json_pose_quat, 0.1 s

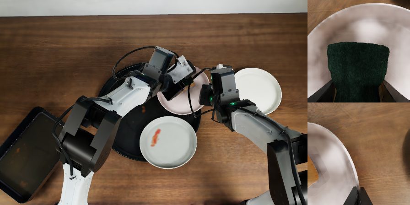R 404 -174 60, 62 1 -78, -14 -98 -13, 3. L 432 -74 53, 32 -57 -76, -86 -51 3, 45. Camera 24 27 901, 37 -1 -93, -2 -100 1
{"right": {"position": [0.404, -0.174, 0.060], "rotation": [0.038, -0.940, 0.086, -0.329], "gripper": 0.003}, "left": {"position": [0.432, -0.074, 0.053], "rotation": [0.182, 0.817, -0.459, 0.297], "gripper": 0.045}}

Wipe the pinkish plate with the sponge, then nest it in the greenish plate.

{"right": {"gripper": 0.000}, "left": {"position": [0.412, -0.072, 0.024], "rotation": [0.192, 0.821, -0.459, 0.279], "gripper": 0.042}}
